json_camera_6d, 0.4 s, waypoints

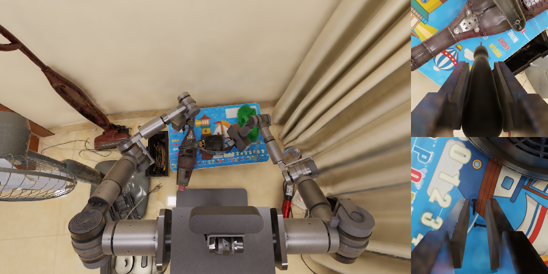R 159 55 1459, -26 45 86, -51 -82 27, 12. L -117 -66 1319, -8 35 93, -58 75 -33, 18. Camera 1448, 0 -32 -95
{"right": {"position": [0.159, 0.055, 1.459], "rotation": [-0.818, 0.367, -0.444, -0.511, -0.817, 0.267], "gripper": 0.012}, "left": {"position": [-0.117, -0.066, 1.319], "rotation": [0.814, 0.563, -0.143, -0.575, 0.748, -0.331], "gripper": 0.018}}

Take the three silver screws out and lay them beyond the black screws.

{"right": {"position": [0.141, 0.132, 1.329], "rotation": [-0.674, 0.603, -0.426, -0.698, -0.708, 0.103], "gripper": 0.058}, "left": {"position": [-0.117, -0.066, 1.319], "rotation": [0.814, 0.562, -0.143, -0.575, 0.748, -0.331], "gripper": 0.000}}
